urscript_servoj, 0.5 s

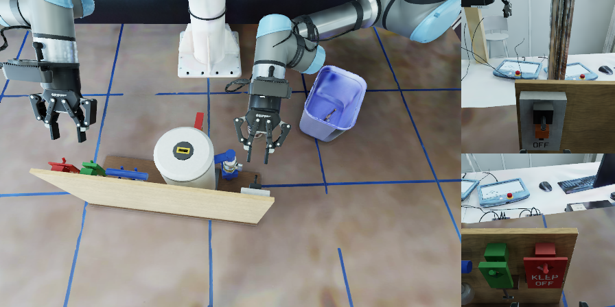R joints 37 -80 124 -82 71 72, 542 -330 276, 70 -11 -71, -16 -99 -1, 62. L joints -30 -122 -100 -121 -58 -57, 609 120 266, 85 -15 -50, -17 -99 0, 37. Camera 849 21 817, -42 6 -91, 5 100 4
servoj([0.6457, -1.3876, 2.1634, -1.4376, 1.2469, 1.2537]) # right
rq_move(77) # right
servoj([-0.5284, -2.1361, -1.7399, -2.1182, -1.0206, -0.9915]) # left
rq_move(147) # left

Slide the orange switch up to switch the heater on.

servoj([-0.4921, -2.0917, -1.8427, -2.0522, -0.9869, -1.0046]) # left
rq_move(148) # left
